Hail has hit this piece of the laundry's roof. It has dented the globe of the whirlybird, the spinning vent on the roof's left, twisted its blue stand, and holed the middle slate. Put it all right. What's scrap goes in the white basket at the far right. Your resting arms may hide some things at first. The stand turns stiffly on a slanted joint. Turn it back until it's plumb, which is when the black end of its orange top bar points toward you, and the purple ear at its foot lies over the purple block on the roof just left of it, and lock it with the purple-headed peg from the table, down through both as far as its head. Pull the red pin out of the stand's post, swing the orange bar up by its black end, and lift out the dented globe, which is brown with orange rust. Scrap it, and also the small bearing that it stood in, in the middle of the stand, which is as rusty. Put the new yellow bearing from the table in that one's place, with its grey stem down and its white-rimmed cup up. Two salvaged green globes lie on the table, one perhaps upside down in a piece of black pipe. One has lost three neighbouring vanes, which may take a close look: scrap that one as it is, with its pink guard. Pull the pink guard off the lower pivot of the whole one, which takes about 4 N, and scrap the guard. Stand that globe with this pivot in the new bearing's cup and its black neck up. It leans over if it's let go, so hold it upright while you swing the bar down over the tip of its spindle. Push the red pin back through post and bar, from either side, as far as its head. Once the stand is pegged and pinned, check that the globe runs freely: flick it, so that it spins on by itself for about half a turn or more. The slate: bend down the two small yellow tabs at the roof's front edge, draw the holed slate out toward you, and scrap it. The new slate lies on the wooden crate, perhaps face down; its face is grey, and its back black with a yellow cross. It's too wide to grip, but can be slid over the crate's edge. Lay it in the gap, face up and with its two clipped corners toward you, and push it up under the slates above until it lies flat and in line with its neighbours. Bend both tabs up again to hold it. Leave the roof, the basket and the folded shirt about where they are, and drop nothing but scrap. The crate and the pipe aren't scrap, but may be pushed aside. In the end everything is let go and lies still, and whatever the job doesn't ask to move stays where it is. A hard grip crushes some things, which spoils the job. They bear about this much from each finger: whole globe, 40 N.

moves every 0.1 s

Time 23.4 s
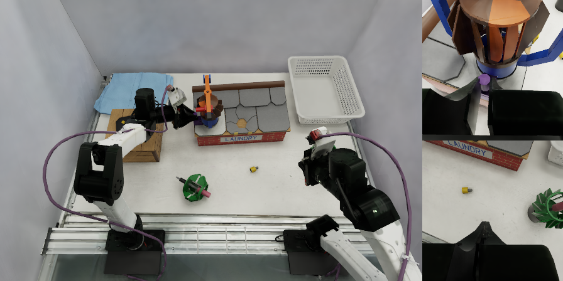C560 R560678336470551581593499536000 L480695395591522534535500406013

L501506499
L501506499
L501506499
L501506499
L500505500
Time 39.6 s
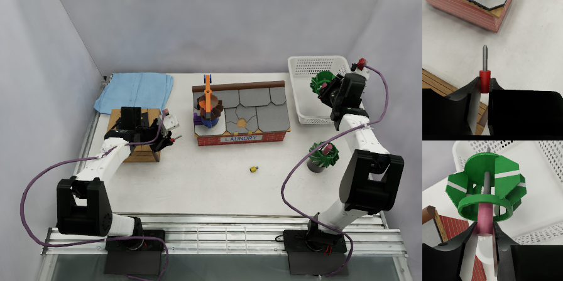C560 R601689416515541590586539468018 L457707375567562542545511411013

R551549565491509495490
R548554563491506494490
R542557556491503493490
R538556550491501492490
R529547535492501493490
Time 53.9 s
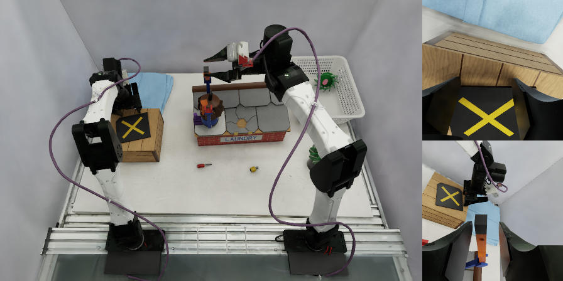C560 R490631388400502500498439579036 L410711413492592538597500522069

R498499496 L499501503
R498499497 L500503503
R498499497 L500506501
R498500498 L500505501
R499501499 L500503501
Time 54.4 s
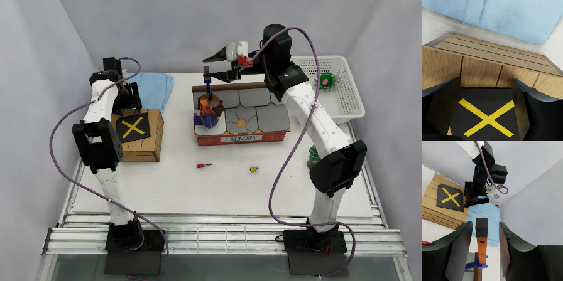C560 R490631388400502499498439579036 L410711413492592538597500522069

hold
hold
hold
R513504502496501501500 L501500502502500501500
R527507503492503502500 L502500503504500501500
R534528507480508504500 L503501503505500501500
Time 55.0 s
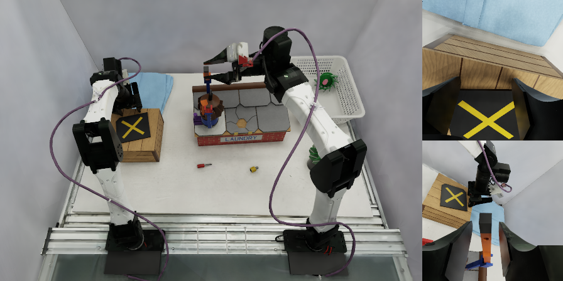C560 R490633388400503499497442582036 L410712414492592539597500522069

R538542509472513506500 L503502501505499501500
R531547505468516509500 L503502492504495501500
R522545504469517511500 L502503483503491501500
R514539504472516511500 L503503474501487500500
R511534504476516510500 L503503465499484499500
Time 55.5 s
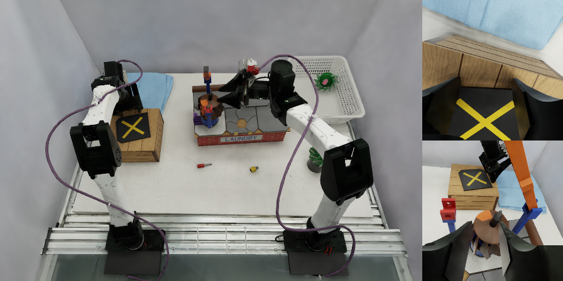C560 R500663390401503515514488598036 L410711412488589545596499528069

R503519504484512508500 L503504458497483499500
R496511504491509506500 L502504454496482499500
R495498503498506505500 L503505453495482499500
R496497502500504504500 L504505454495482499500
R499501501500503502500 L505505456495484499500
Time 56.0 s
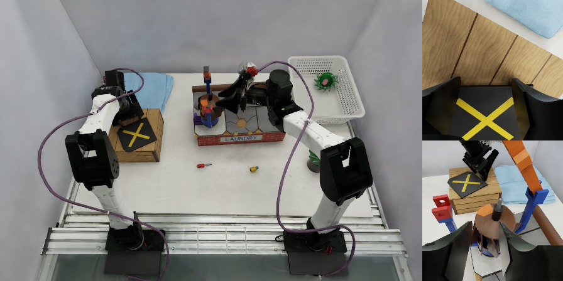C560 R499666391402501522522501598036 L412711401481588543589497545069

R502503502500503502500 L506505458494487500500
R502504502 L504505466494491500500
R502504502 L502505474494494500500
R502503501 L500504479495496500500
L500505480495497500500
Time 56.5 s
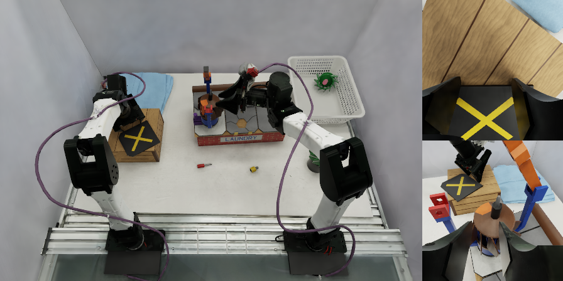C560 R499668391403500524524502597036 L413711397478589541585497552069

L500505479495498500500
L500505479494498500500
L500505481494499500500
L500504487495499500500
L500504490496500501500
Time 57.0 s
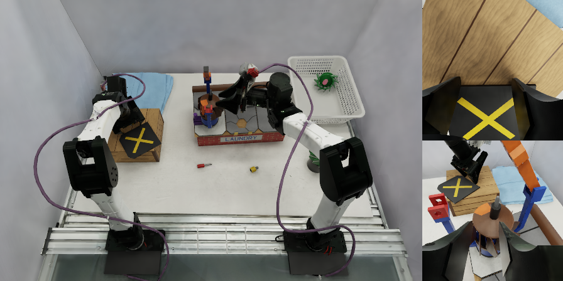C560 R499667391403499525525501597036 L413711394478589539585497553069

L500504491496500501500
L500504492497500501500
L500503495
L499503496
L500503498
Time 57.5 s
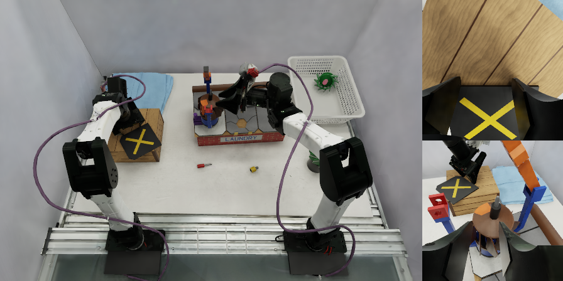C560 R499668391403499525525501597036 L413711393477590538584499554069

L500502499
L501502499
R494501506497500504500 L500501508
R488501513494500508500 L499500516499499500500
R483504516494500508500 L499500516
R479508518494500506500 L499500517
R478501513498500504500 L497490517502500500500
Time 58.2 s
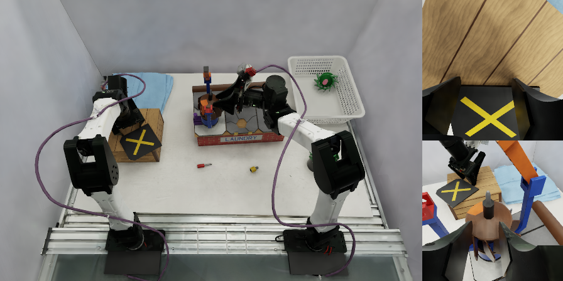C560 R496672394403497525525510596036 L413711392477592533584501554069

R480490509502499504500 L495479517501500500500
R485490505503499503500 L494472520503500500500
R490492506503500502500 L494465525507500501500
R493494506 L494471524509500501500
R494494506 L494480523508500501500
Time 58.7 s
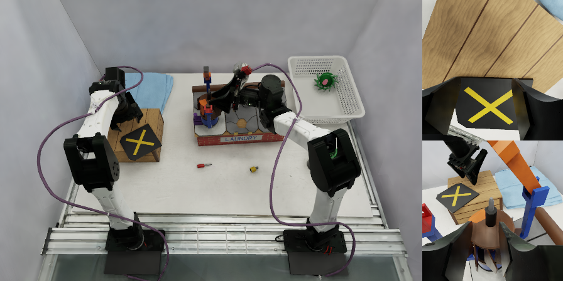C560 R493671395403495525524510596036 L413705393477593530584503554069

R494494506 L494488521507500501500
R494494505 L494490522508500501500
R494495504502500502471 L494489524509500501500
R496497502501500501471 L494488525510500501500
R498498501500500501481 L494489523510500501500
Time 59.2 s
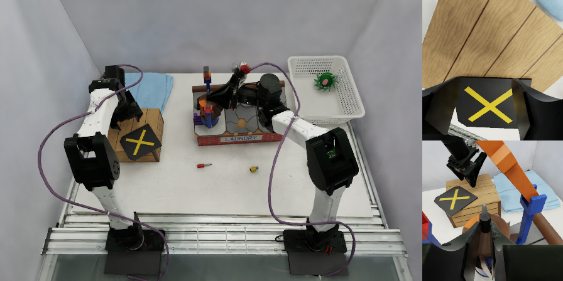C560 R492670396403493525524509597014 L413704394477592531584503554069

R500499501500500500494 L495492518508500501500
R500499501500500500494 L496496512505500500500
R500499500500500500494 L498497508503500500500
L500499504
hold
